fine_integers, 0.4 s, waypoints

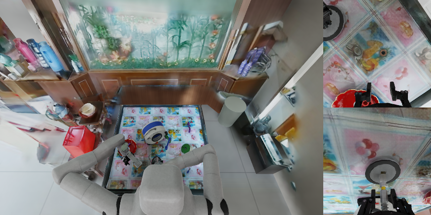R 337 49 66, 50 9 -86, -16 99 1, 30. L 318 248 119, -8 -11 -99, -79 61 0, 37. Camera -72 14 1237, 64 0 -77, 2 -100 1
33654,4853,6605,-2040,26037,654,2997,31821,24811,11883,13358,-27129,941,3739

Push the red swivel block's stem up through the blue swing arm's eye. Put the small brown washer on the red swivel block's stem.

31505,2386,12098,-2097,26018,717,3690,31830,24806,11862,13367,-27091,966,3826
